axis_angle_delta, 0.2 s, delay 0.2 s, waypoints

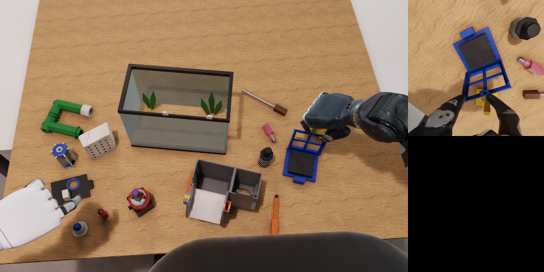R 485 -236 125, 3 -16 -99, 66 74 -10, 25, tips 11 94 174, 12 139 182, -3 97 122, -22 100 124, -41 101 123. L 320 273 220, 53 -15 -83, 30 -89 35, 45, tips -10 90 176, -11 150 186, 4 98 123, 23 100 124, 41 103 123. Camera 109 34 886, 45 -2 -89, -5 -100 0

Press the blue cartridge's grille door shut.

right position: 1.4 -0.1 -0.4; rotation: 0.19 0.68 -0.71 17.3; gripper: 0.2; thumb: 0.0 0.6 -0.2; index: 0.0 -0.8 -0.2; little: 0.0 0.0 0.0
left position: 0.1 0.0 0.0; rotation: 0.16 -0.02 0.99 0.1; gripper: 4.9; thumb: 0.0 0.1 0.0; index: 0.0 -0.1 0.0; little: 0.0 0.0 0.0
